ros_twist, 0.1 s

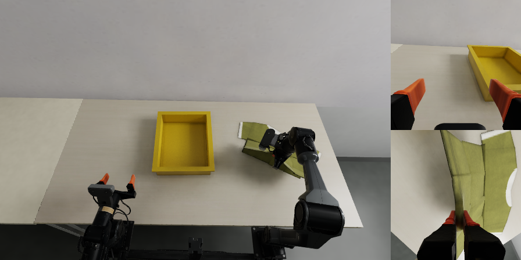R 308 -330 195, 24 2 -97, 87 -46 21, 11. L 178 298 173, 97 -3 -23, -2 -100 7, 100. Camera -138 0 996, 56 1 -83, 5 -100 2

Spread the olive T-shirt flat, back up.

right_twist: {linear: {x: -0.097, y: 0.062, z: -0.085}, angular: {x: 0.06, y: 0.32, z: 0.01}}
right_gripper: {position: 0.000}
left_twist: {linear: {x: 0.000, y: 0.000, z: 0.000}, angular: {x: 0.00, y: 0.00, z: 0.00}}
left_gripper: {position: 0.100}
